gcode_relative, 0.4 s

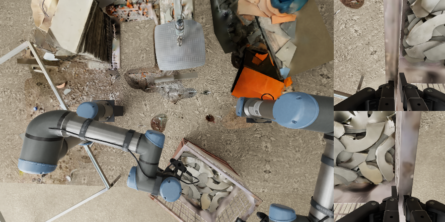R -544 -303 623, -21 15 -97, -59 -80 1, 8. L -336 66 593, -21 14 -97, -59 -80 1, 9. Camera -1 -3 1437, 0 7 -100, 0 -100 -7

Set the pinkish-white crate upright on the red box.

T1 G91 G1 X-4.9 Y-20.1 Z-1.7 A0.0 B0.1 C2.7 S0.0
T2 G91 G1 X-20.9 Y-11.1 Z-2.4 A0.2 B0.1 C2.5 S0.0
